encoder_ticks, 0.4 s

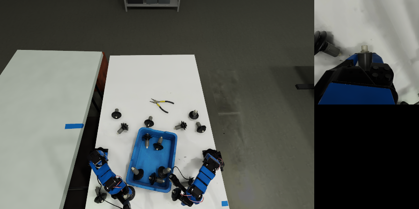R joints -46 27 -39 91 11, -209 -135 100, -16 13 -98, -83 52 20, 25. L joints 46 7 -23 84 78, -186 128 129, -25 -26 -93, -48 87 -11, 26. Camera -183 9 954, 50 -2 -86, 1 -100 2
1522,2355,1601,3087,2174,25,2571,2129,1788,3004,2932,26

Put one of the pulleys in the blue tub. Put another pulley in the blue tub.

1533,2337,1611,3086,2163,8,2555,2122,1781,3020,2900,8
